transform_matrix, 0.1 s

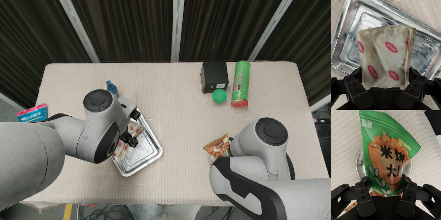R 363 -208 85, 0 0 -100, -89 46 0, 52. L 416 187 69, -1 0 -100, -48 -88 1, 75. Camera 205 12 871, 39 3 -92, 6 -100 0
right matrix: -0.463 -0.887 0.004 0.363 -0.887 0.463 0.001 -0.208 -0.002 -0.003 -1.000 0.085; gripper: 0.052
left matrix: 0.875 -0.483 -0.011 0.416 -0.483 -0.875 -0.003 0.187 -0.009 0.008 -1.000 0.069; gripper: 0.075

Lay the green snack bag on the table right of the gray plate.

right matrix: -0.456 -0.890 0.005 0.362 -0.890 0.456 0.001 -0.210 -0.003 -0.005 -1.000 0.090
left matrix: 0.873 -0.488 -0.003 0.414 -0.488 -0.873 -0.002 0.188 -0.002 0.003 -1.000 0.074
